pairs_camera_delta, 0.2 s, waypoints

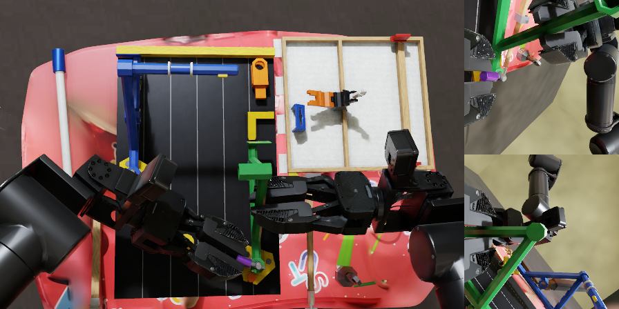R 40 73 729, -100 1 -7, -6 -69 72, 14. L 7 159 762, 85 47 26, -23 76 -61, 13. Camera 858, 8 -14 -99

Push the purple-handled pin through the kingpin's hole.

R: position x=+0 y=+0 z=+0 grip=-14 | L: position x=+1 y=+1 z=+0 rotation rx=-0.6 ry=+0.1 rz=+0.5 grip=+11
